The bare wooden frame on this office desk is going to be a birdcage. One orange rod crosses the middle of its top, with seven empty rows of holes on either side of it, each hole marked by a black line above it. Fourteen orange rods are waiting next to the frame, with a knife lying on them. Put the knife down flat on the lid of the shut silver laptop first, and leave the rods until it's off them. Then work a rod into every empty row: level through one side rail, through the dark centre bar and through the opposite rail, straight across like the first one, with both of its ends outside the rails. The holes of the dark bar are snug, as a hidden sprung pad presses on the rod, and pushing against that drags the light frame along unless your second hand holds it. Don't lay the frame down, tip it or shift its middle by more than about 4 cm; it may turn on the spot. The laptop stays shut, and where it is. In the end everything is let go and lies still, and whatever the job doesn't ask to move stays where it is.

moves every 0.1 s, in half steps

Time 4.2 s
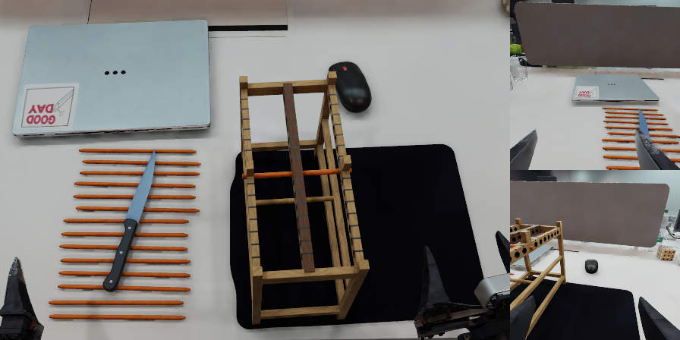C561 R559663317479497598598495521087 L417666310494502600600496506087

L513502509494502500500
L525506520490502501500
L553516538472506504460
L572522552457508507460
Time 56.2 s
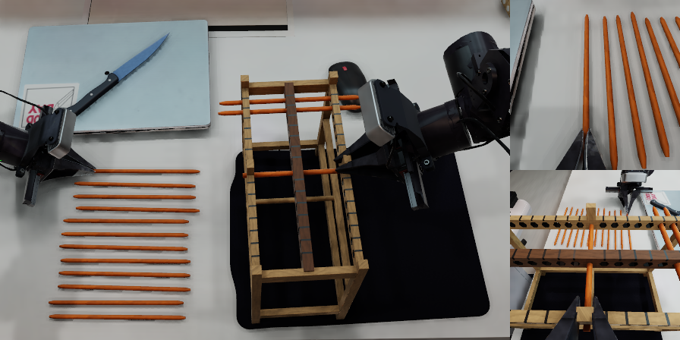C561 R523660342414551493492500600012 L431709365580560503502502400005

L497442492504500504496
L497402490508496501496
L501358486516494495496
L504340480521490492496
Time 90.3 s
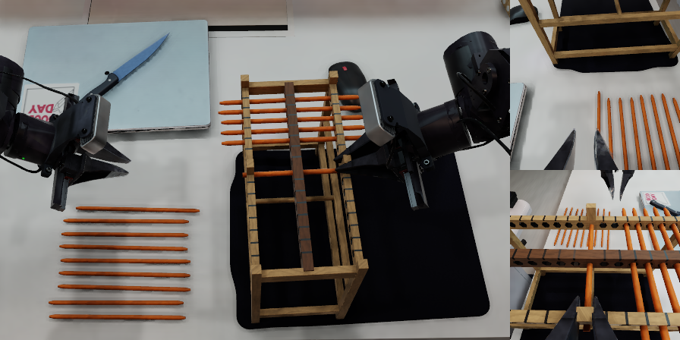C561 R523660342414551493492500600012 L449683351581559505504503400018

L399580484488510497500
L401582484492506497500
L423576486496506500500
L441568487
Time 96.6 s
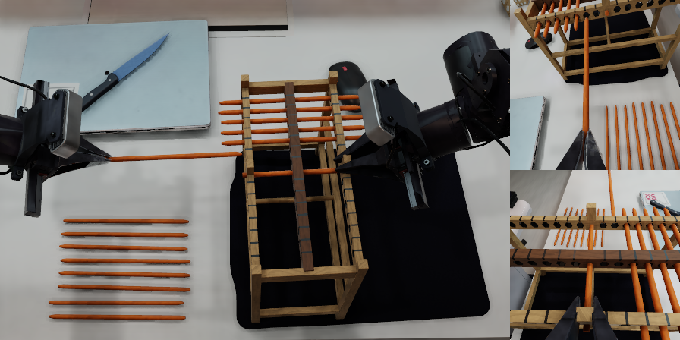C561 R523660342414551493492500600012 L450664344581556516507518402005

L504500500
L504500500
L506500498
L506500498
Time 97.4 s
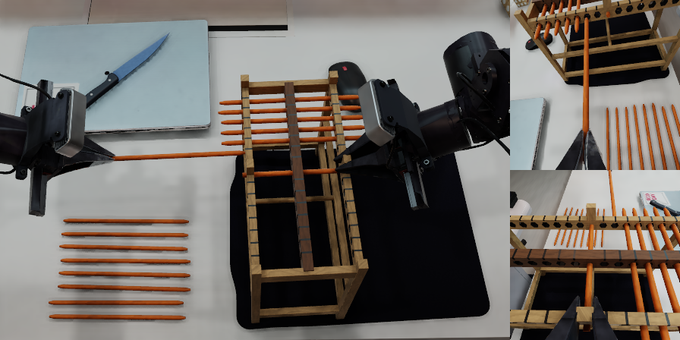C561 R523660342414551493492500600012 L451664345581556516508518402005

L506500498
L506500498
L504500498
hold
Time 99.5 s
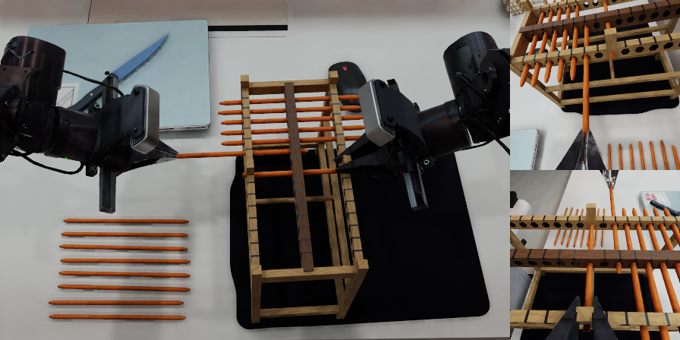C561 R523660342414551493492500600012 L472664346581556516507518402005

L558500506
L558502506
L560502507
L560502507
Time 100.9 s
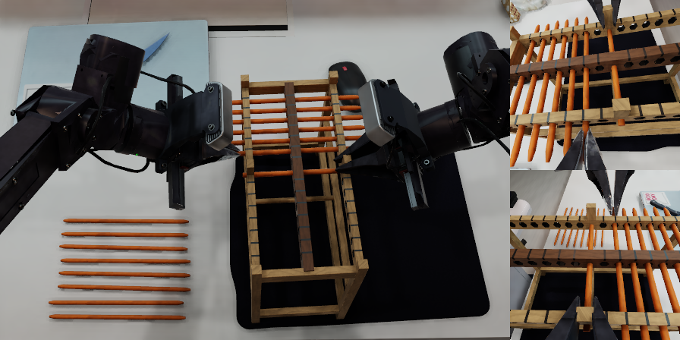C561 R523660342414551493492500600012 L490664347581557516508517402005

hold
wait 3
L500500502500500502514
L500500502500500502507
hold
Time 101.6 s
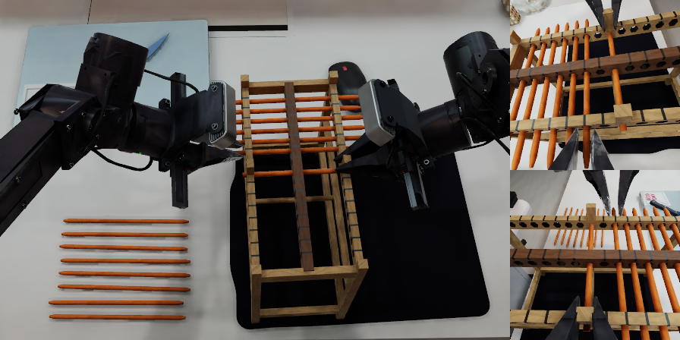C561 R523660342414551493492500600012 L491664347581556516507518402013

L494502500
L496502500
L496502500
hold
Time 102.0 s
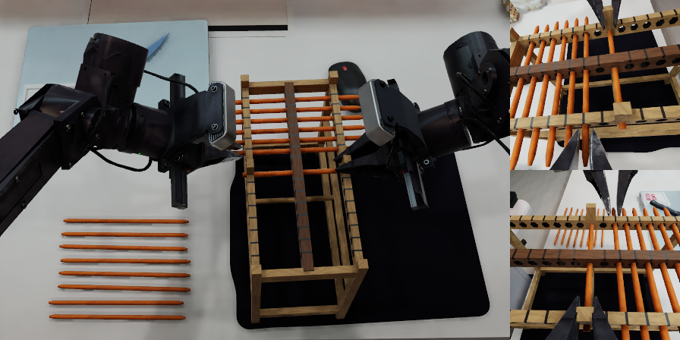C561 R523660342414551493492500600012 L491664347580557516507517402012

L486500499
L474500498
L448504496
L431506491
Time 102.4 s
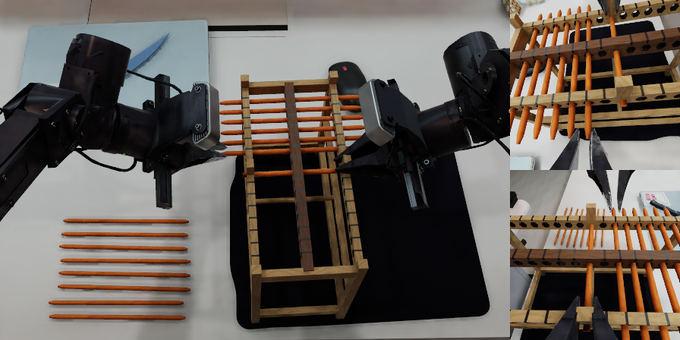C561 R523660342414551493492500600012 L484665348579558517509517402012

L409524487494504498500
L399538484490508497500
L393554484486508497507
L395562482484510497507
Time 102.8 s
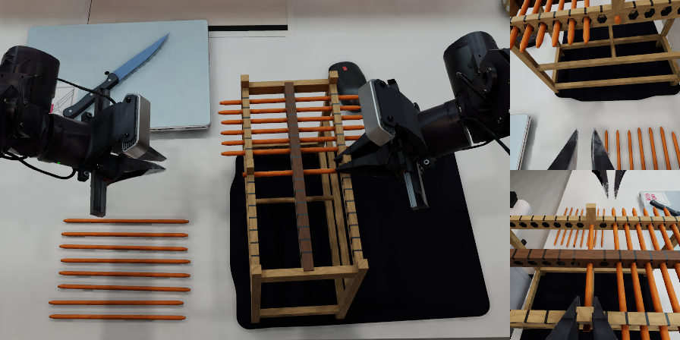C561 R523660342414551493492500600012 L463673347579559513508511401016

L399562484484510495505
L401562484484510495500
L401566482484508495500
L403566482486508495500
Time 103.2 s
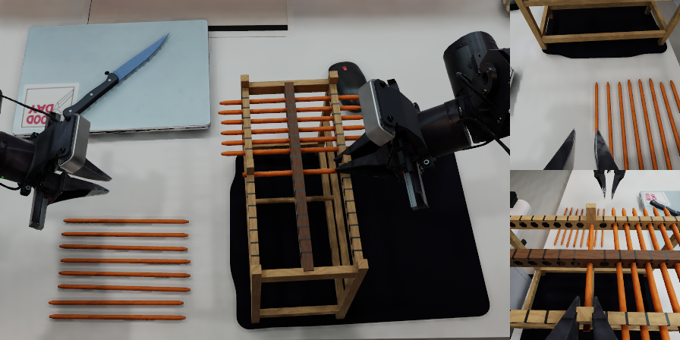C561 R523660342414551493492500600012 L443686345580559504505501400019

L411568485492506495500
L417570486496504498500
L437562489
L453554490
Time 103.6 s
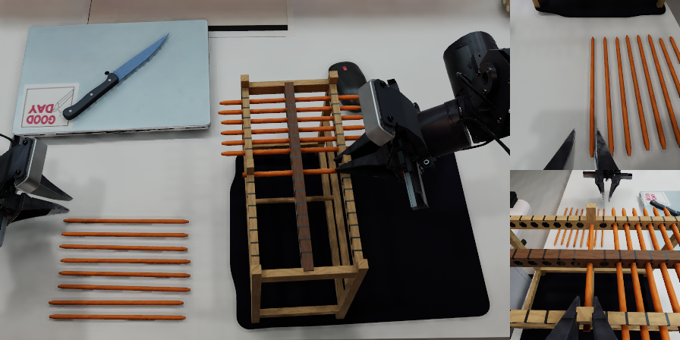C561 R523660342414551493492500600012 L427699344581559503504499400019

L477538492
L493528491
L500512494
L502506494
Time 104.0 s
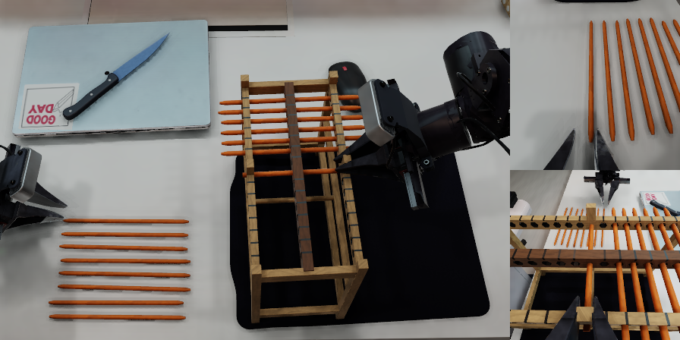C561 R523660342414551493492500600012 L424704344581559502503500400019

L505502492
L505502492
L504502494
L504500494
L502500494
L502500494
hold
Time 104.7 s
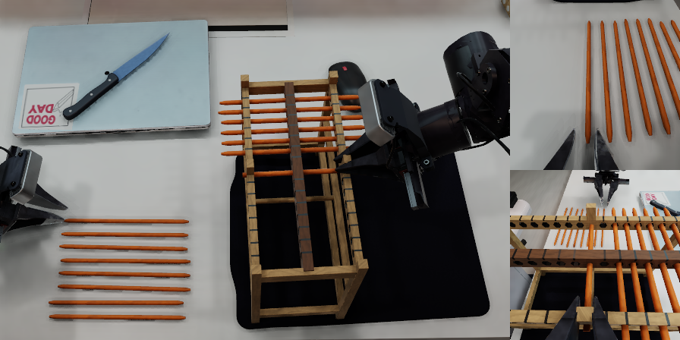C561 R523660342414551493492500600012 L425704343581558502503499400019

hold
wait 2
L506506500500500500495
L512514501500502500495
L516524505
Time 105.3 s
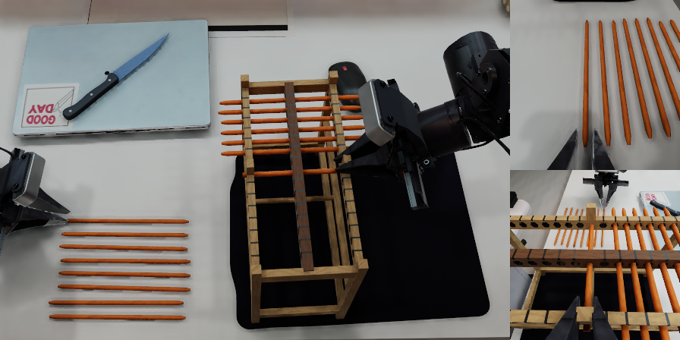C561 R523660342414551493492500600012 L426706343581558500502498400015

L518532505
L512528505
L506522506
L500516504
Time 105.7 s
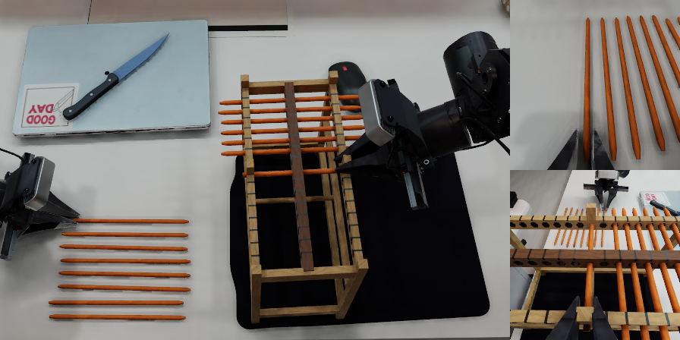C561 R523660342414551493492500600012 L428709343583556501503499400014

L496516502
L494516500502502506486
L494516500502502506486
L494516496498502506500
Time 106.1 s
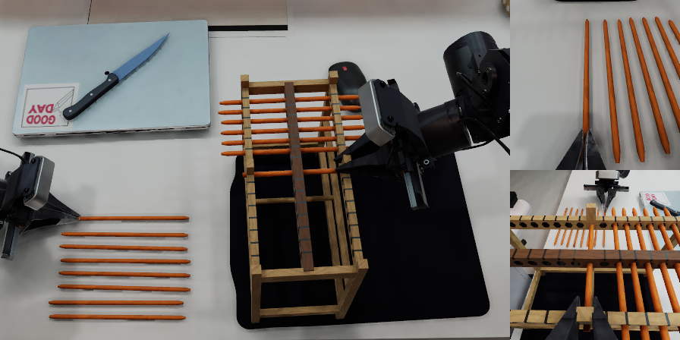C561 R523660342414551493492500600012 L429709344583555503503500400005

L494516496498502506500
L494516496498502506500
L494500498500502506496
L494484496500502506496
L496446494504502506496
L498404494508498505496
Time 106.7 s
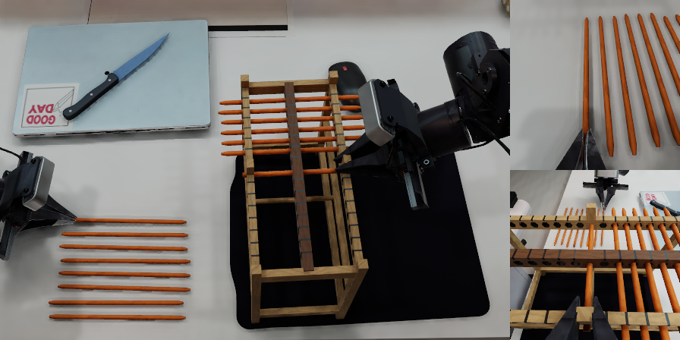C561 R523660342414551493492500600012 L427705343580560501501500400005

L510362495516494495496
L517346491521492492496
L527346488521492488496
L533346487521490488496
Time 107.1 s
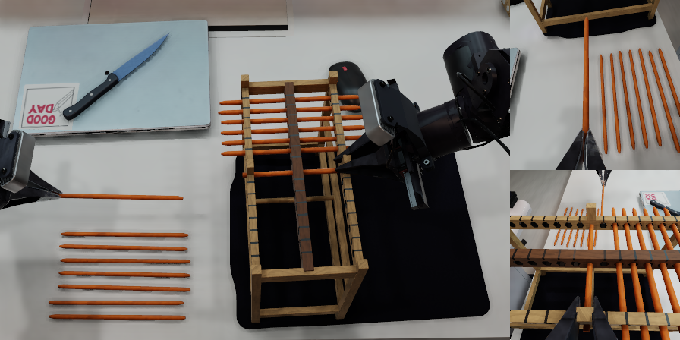C561 R523660342414551493492500600012 L429681341579561510503513401005

L547370488515492487496
L555394490509494487496
L564434497505496488496
L566460503503496488496
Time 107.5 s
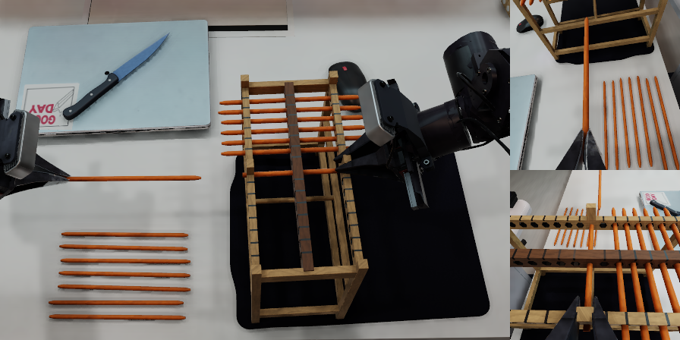C561 R523660342414551493492500600012 L438668339579560514505516402005

L565474509503498488496
L565476509503498488496
L550472508505498488496
L536472507505498488496
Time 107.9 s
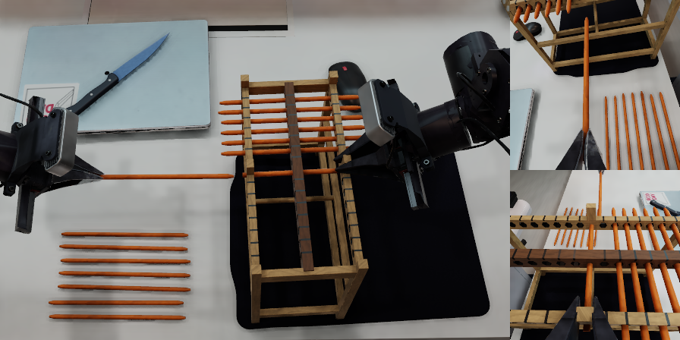C561 R523660342414551493492500600012 L447668340579560514505516401005

L524474504505498488496
L520474502505498490496
L516474501505500490496
L512474501505500490496
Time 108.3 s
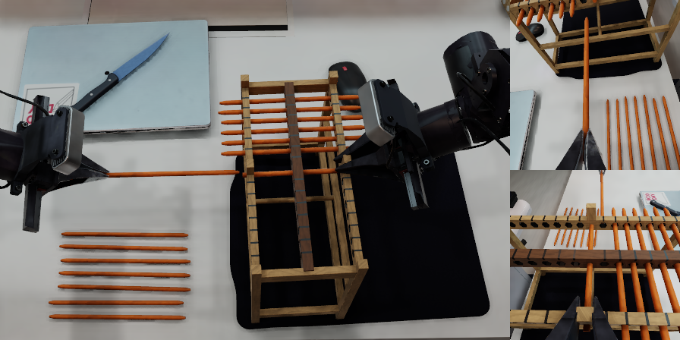C561 R523660342414551493492500600012 L449668340579559515507516402005

L508476501503500490496
L508476501505500490496
L510476499505502490496
L510476501505502490496
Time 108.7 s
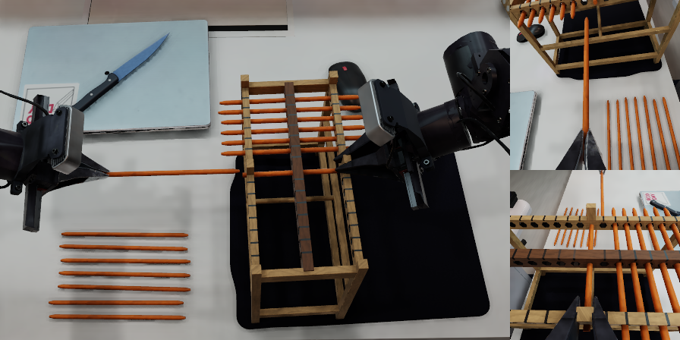C561 R523660342414551493492500600012 L449667340580558516507517402005

L508480501503500492496
L504486498502500494496
L502492498
hold
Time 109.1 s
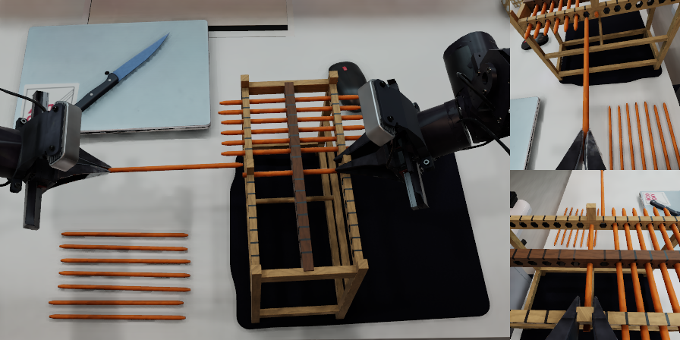C561 R523660342414551493492500600012 L450665340581556516507518402005

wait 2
L502500498
L504498498
L504498500
L504498500
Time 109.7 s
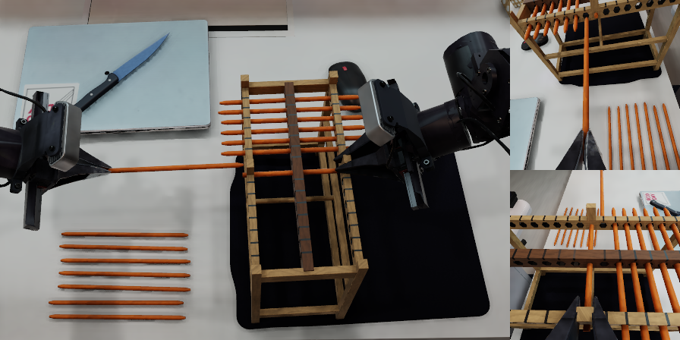C561 R523660342414551493492500600012 L450664340581556516507518402005

L506500500
L506500500
L506500500
L506500502
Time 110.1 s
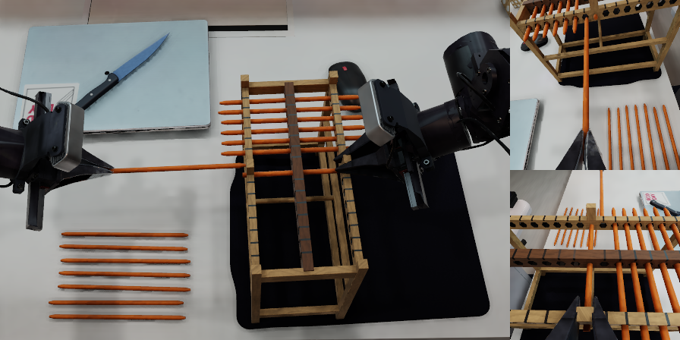C561 R523660342414551493492500600012 L451664340582556516507518402005

L506500500
L504500500
L504500502
L506500502
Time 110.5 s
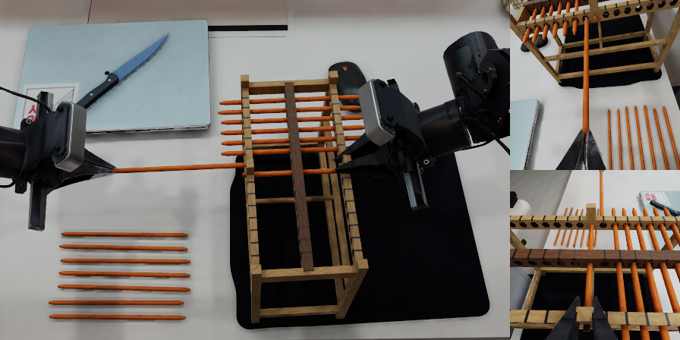C561 R523660342414551493492500600012 L452664340582555516507518402005

L504500502
hold
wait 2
L514500501
L528500502
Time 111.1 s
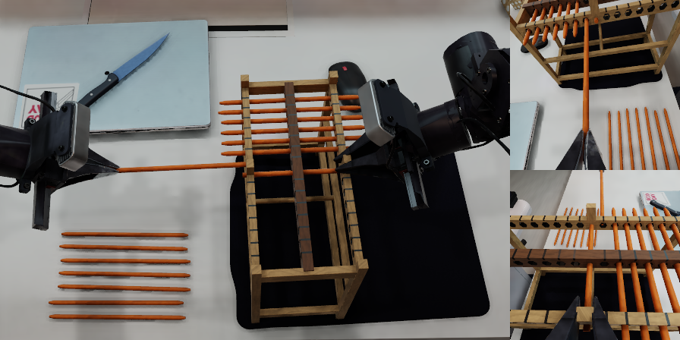C561 R523660342414551493492500600012 L454664340582555516507518402005

L542498505
L550500506
L548500506
L544500505
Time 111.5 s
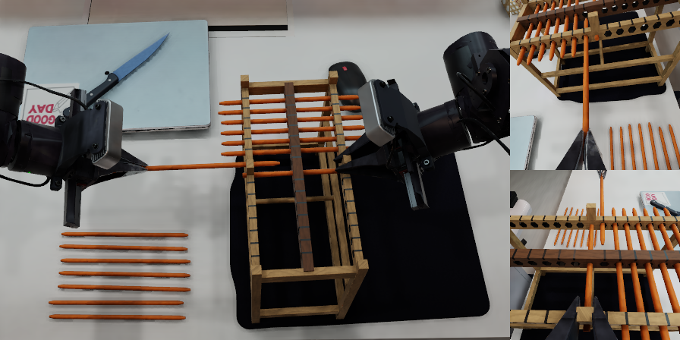C561 R523660342414551493492500600012 L463664341582555516507518402005

L540502505
L538502507
L542502507
L546502506
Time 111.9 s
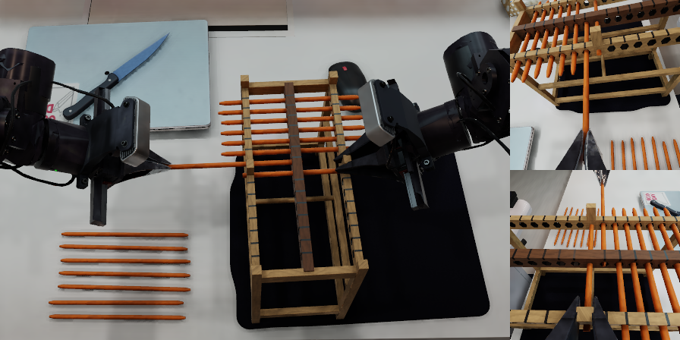C561 R523660342414551493492500600012 L470664342582555516507517402005

L554502506
L556500506
L558500506
L560502507
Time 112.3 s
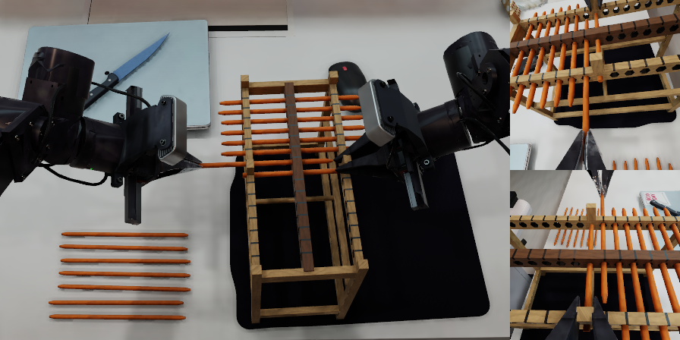C561 R523660342414551493492500600012 L480664342581556516507518402005

L562502509
L562502509
L554500508
L540500505
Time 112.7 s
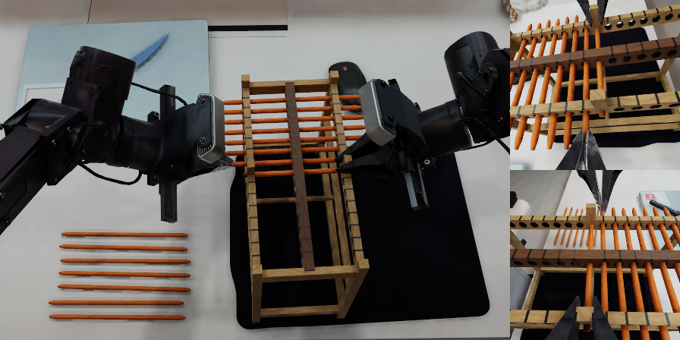C561 R523660342414551493492500600012 L489664343581556516508517402005

L522500506
L512500505
L508500505
L508500505
L506500504
L508500505
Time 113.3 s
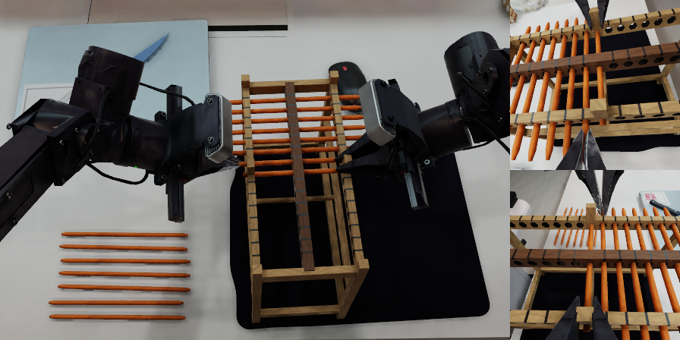C561 R523660342414551493492500600012 L491664343581556516507517402005

L506500504
L504500502
hold
hold
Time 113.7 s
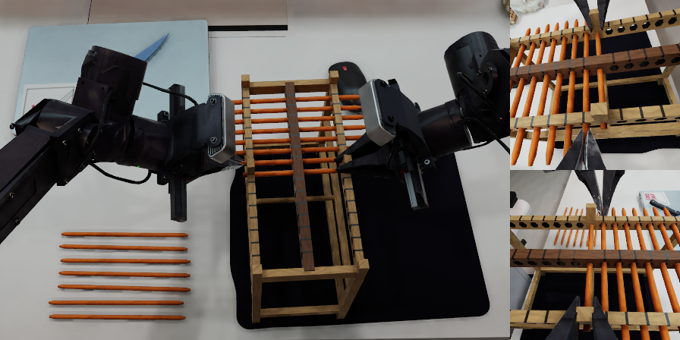C561 R523660342414551493492500600012 L491664343581556516507518402005

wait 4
L498500502500500502514
L498500502500500502507
hold
L496502500
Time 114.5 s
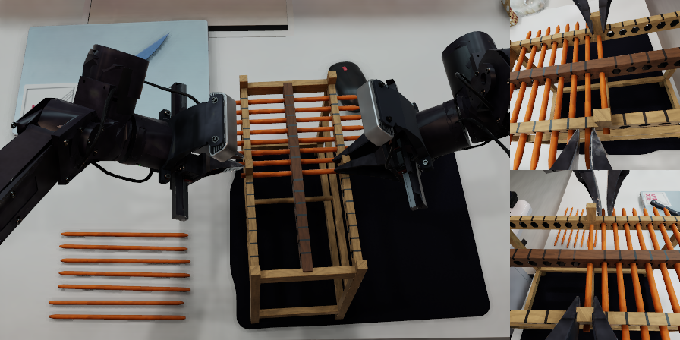C561 R522660342414551493492500600012 L492664343581556516507518402012

L496502500
L496502500
hold
L484500501
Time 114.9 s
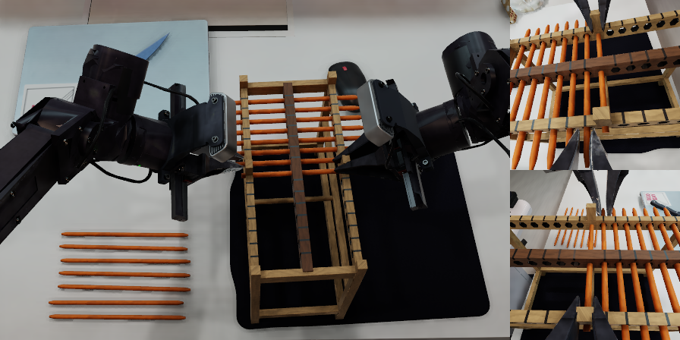C561 R522660342414551493492500600012 L491664343581557516507518402012

L472500498
L448504494
L429508490
L407524487494504498500
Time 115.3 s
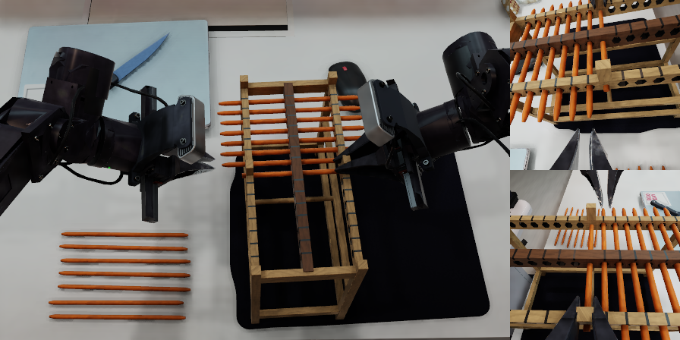C561 R523660342414551493492500600012 L480666343580558517508517402012

L397538484490506497500
L393554482484508497508
L395564480482508497507
L397564478482510497500
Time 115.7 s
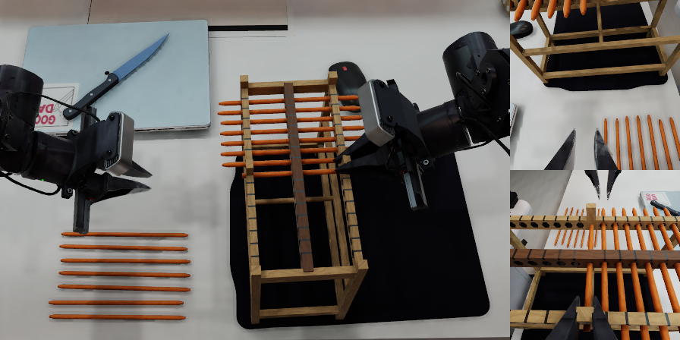C561 R523660342414551493492500600012 L458677342580560510507508401018

L397558480484510495500
L401562480486508495500
L403564480488506495500
L411566483494506496500
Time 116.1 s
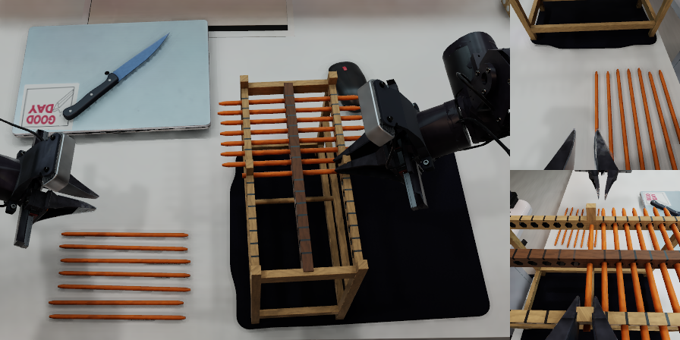C561 R523660342414551493492500600012 L438690340581559503504500400018

L415570483496506498500
L435562485
L453554486
L475538490
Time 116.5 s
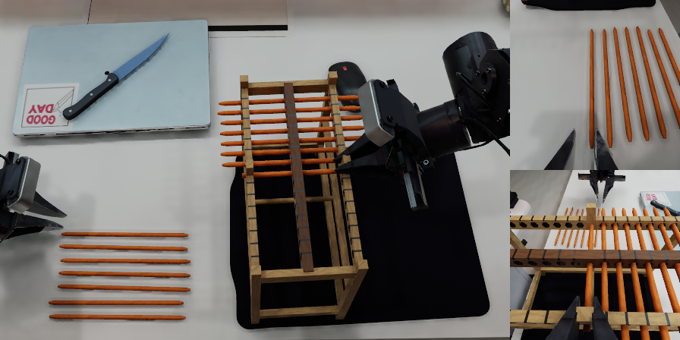C561 R523660342414551493492500600012 L425702339581558502503499400018

L491526491
L498512496
L502504496
L504500494
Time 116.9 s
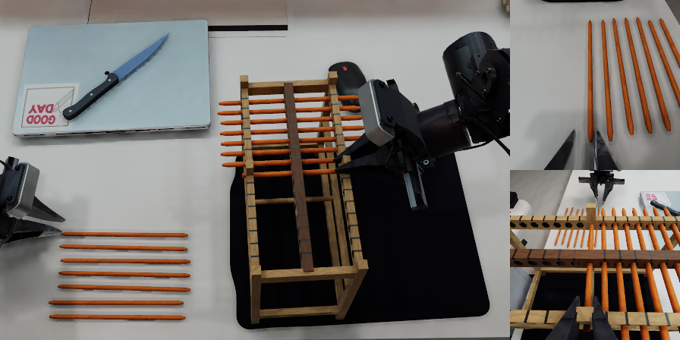C561 R523660342414551493492500600012 L425704338581558502502500400018

L502500494
L502498494
L504498494
L504498494
L502498494
L502500496
hold
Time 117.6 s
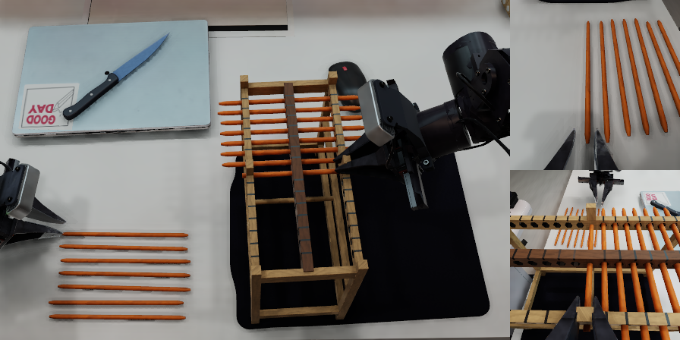C561 R523660342414551493492500600012 L425704338581558501502499400018

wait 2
L506506500500500500496
L512512501
L518524503
L520532506
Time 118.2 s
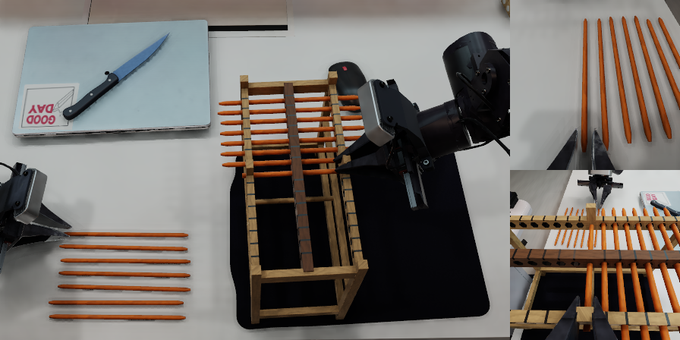C561 R523660342414551493492500600012 L427707337581558500501498400015

L513528507
L506522506
L500516504
L498516502
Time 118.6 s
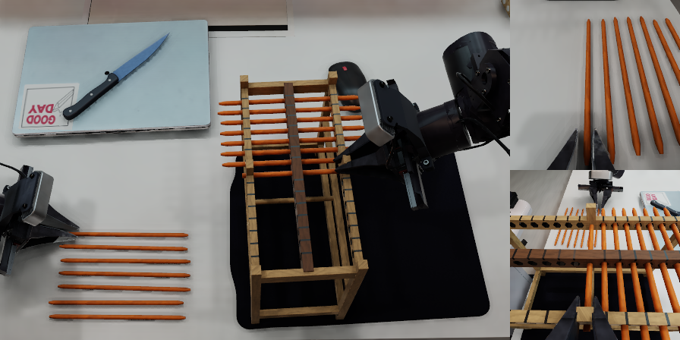C561 R523660342414551493492500600012 L429709338583556502503499400015

L496516500500502504485
L496516500500502504485
L494516498500502506500
L494516498500502506500
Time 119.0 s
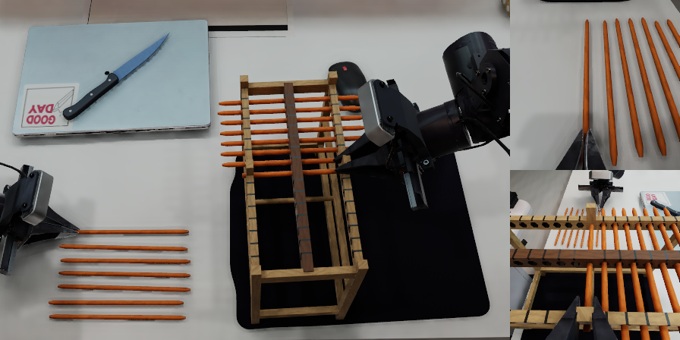C561 R523660342414551493492500600012 L429709338583555502503499400005

L494516498500502506500
L494500496500502506496
L494484498500502506496
L496444494504502506496
L499404492508498503496
L509364489516494495496
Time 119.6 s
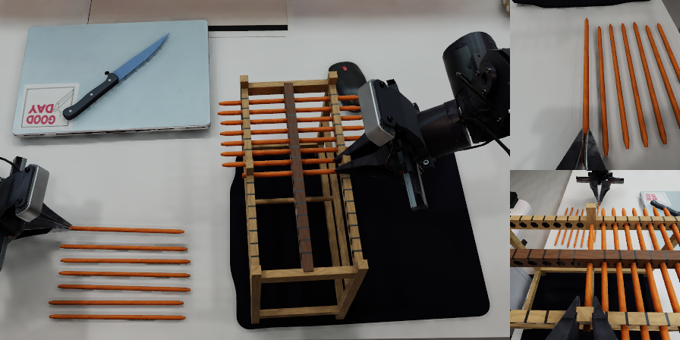C561 R523660342414551493492500600012 L428700337580560502501503400005

L517352483519492491496
L526346480521490490496
L534348479521490488496
L546372481515492487496
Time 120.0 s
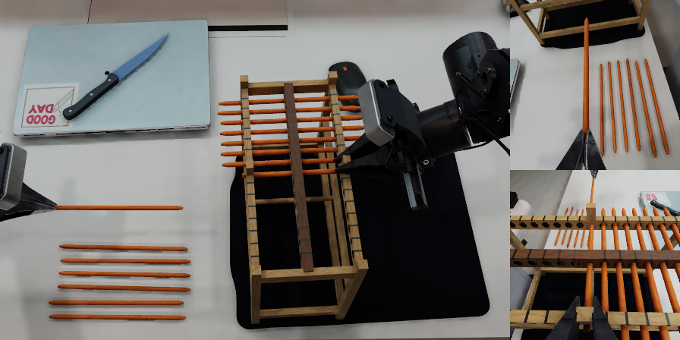C561 R523660342414551493492500600012 L431675333579560513504516401005

L555396484509494487496
L565436493505496488496
L564462501503496488496
L564478507503498490496
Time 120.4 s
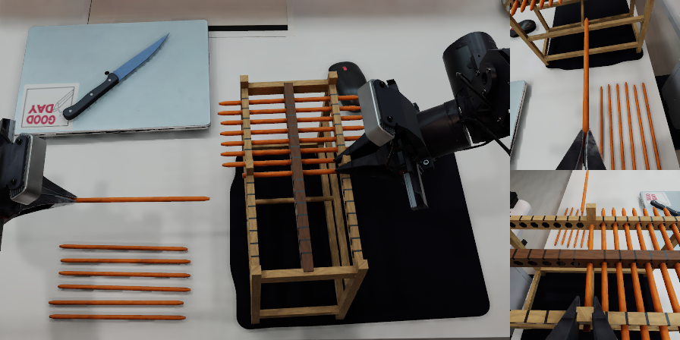C561 R523660342414551493492500600012 L441667331579559514505517402005

L563478509503498488496
L550476508503498488496
L536476507503498490496
L524476504503498490496
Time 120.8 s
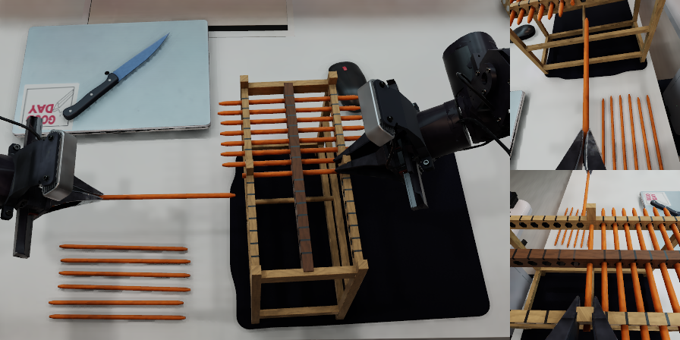C561 R523660342414551493492500600012 L448667332579559515506516402005

L520478502505498490496
L514478501505500490496
L510478501505500490496
L508478501503500490496
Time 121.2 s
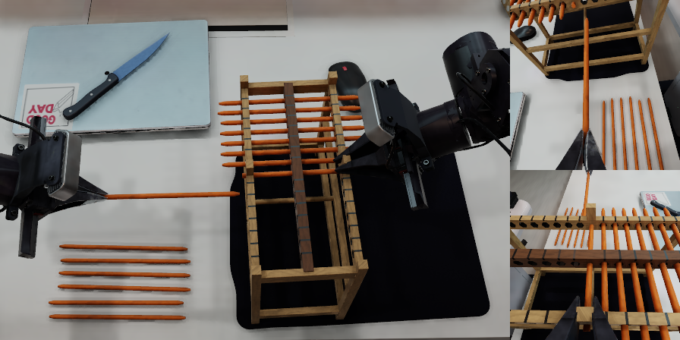C561 R523660342414551493492500600012 L449667332579559515507517402005

L508478501503500490496
L508478499503500490496
L508480501503500492496
L504486500
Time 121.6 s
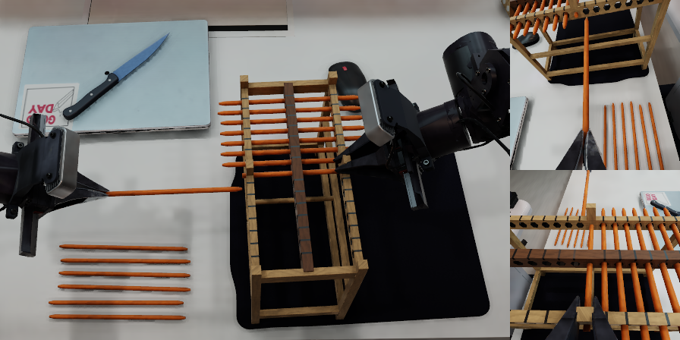C561 R523660342414551493492500600012 L450665333581556516507517402005

L502494500
hold
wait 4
L502498498
L504496498
